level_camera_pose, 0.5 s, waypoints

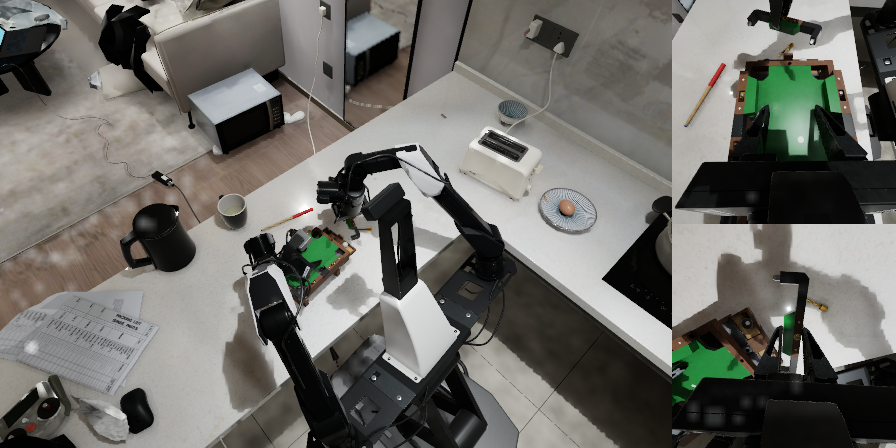R 39 1033 764, -4 97 22, 95 -4 32, 23. L -70 1035 633, 56 55 61, 73 1 -68, 55. Camera 1154, 0 81 58, 100 0 0
R510758441496597522595496532023 L483759408556555561573501432055

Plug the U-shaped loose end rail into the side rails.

R503752432484596521578500563000 L482760408556557560574500432056
